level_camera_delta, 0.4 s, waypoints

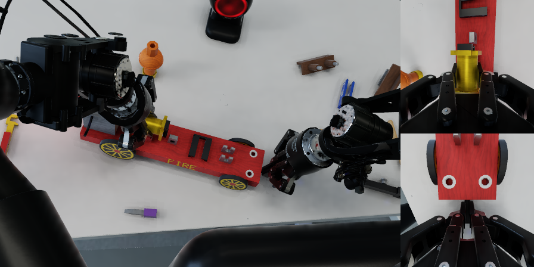R 281 848 325, -25 97 6, 22 0 97, 8. L 32 789 383, 31 93 17, -21 24 -95, 31. Camera 883, 15 89 42, 99 -16 0

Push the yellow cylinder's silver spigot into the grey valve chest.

R500500500500500500492 L492501501499500500469
